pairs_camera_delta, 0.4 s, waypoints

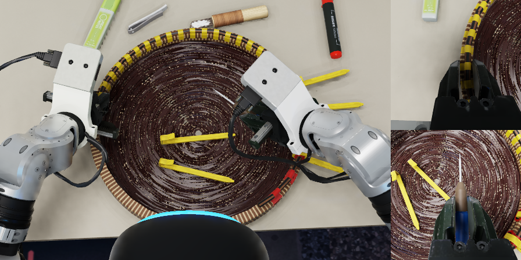R 76 -23 845, -58 -18 79, 63 -71 30, 13. L -142 -50 897, 20 -42 89, 97 24 -10, 14. Camera 864, -1 -36 -93

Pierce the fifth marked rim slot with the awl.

R: position x=-16 y=-12 z=+48 rotation rx=+0.0 ry=+2.5 rz=+1.9 grip=-13 | L: position x=+0 y=+0 z=+0 grip=-14
